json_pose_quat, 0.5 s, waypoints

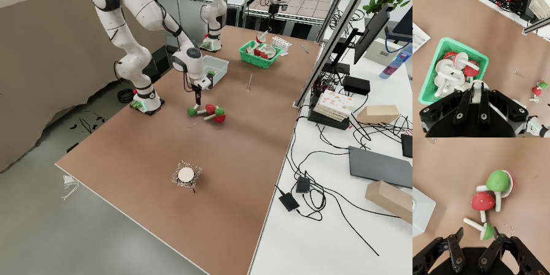R 376 -422 139, -7 16 -98, 47 -87 -18, 81. L 555 429 297, 8 -30 -95, 21 -93 31, 20. Camera 851 -1144 874, -31 51 -80, 87 48 -2
{"right": {"position": [0.376, -0.422, 0.139], "rotation": [0.088, -0.966, -0.244, 0.015], "gripper": 0.081}, "left": {"position": [0.555, 0.429, 0.297], "rotation": [0.156, 0.981, 0.113, 0.023], "gripper": 0.020}}

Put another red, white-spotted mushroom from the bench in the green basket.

{"right": {"position": [0.374, -0.426, 0.136], "rotation": [0.075, -0.967, -0.244, 0.016], "gripper": 0.080}, "left": {"position": [0.559, 0.434, 0.296], "rotation": [0.171, 0.980, 0.104, 0.020], "gripper": 0.000}}
